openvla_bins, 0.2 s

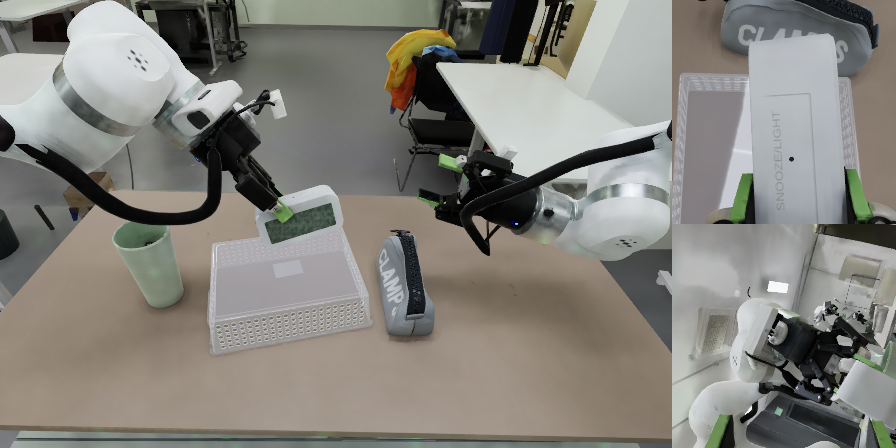R 152 -75 606, -95 -32 -6, -25 61 76, 72. L -86 -23 604, 61 65 45, 22 41 -89, 47. Camera 566, 2 -78 -62

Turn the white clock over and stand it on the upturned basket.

128 128 128 128 128 128 219 120 138 133 151 133 163 23
